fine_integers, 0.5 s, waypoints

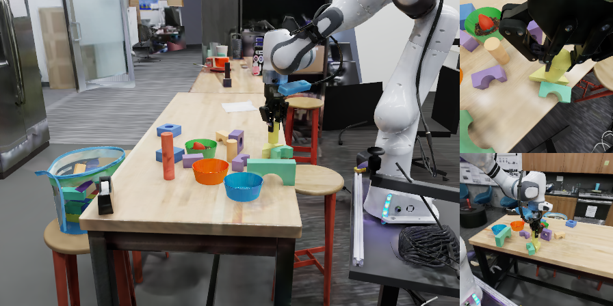R 389 -155 110, -2 2 -100, -53 -85 0, 32. Camera 202 1276 569, 22 -91 -36, -97 -24 0
38854,-15488,10986,-30095,8720,424,3241

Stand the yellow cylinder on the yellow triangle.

40025,-16060,11663,-30327,8216,48,13
